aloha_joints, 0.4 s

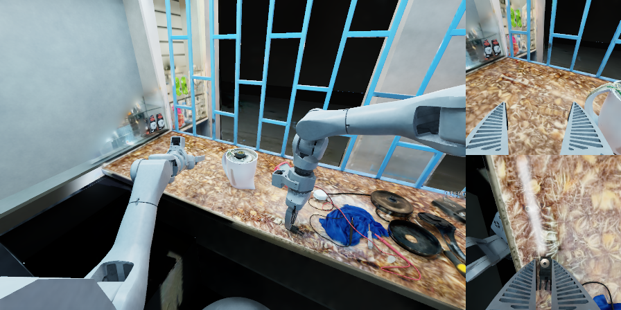R joints 6 -37 -109 -84 83 -71 10, 266 -193 32, -1 1 -100, 77 -64 -2, 26. L joints 68 0 -1 -101 -1 53 -1, 528 226 163, 90 -1 -44, 0 -100 2, 119. Base. Camera -224 23 614, 87 0 -50, 1 -100 0
[1.189, -0.006, -0.013, -1.769, -0.012, 0.932, -0.011, 0.99, 0.102, -0.641, -1.909, -1.466, 1.440, -1.233, 0.176, 0.21, 0.000, 0.000, 0.000]

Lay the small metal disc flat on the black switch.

[1.189, -0.006, -0.013, -1.769, -0.012, 0.932, -0.011, 0.99, 0.184, -0.652, -1.961, -1.497, 1.496, -1.256, 0.183, 0.23, 0.000, 0.000, 0.000]
